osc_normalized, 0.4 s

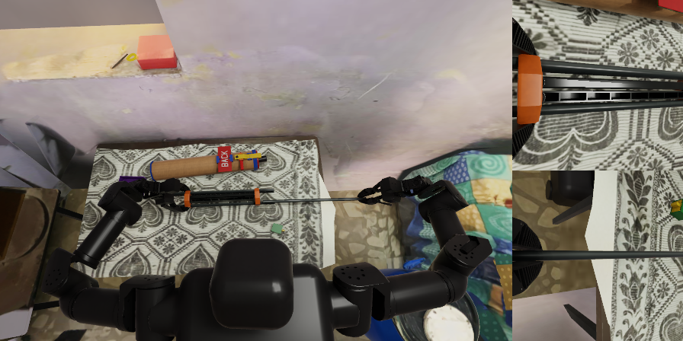R 344 -454 53, 1 62 -78, 100 -1 1, 12. L 376 268 30, 0 -54 -84, -100 0 0, 68. Camera 72 -13 1153, 35 -1 -94, -4 -100 -1

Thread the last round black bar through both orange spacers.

[0.008, 0.010, -0.012, 0.000, 0.000, 0.000, 1.00, 0.000, 0.000, 0.000, 0.000, 0.000, 0.000, -0.09]
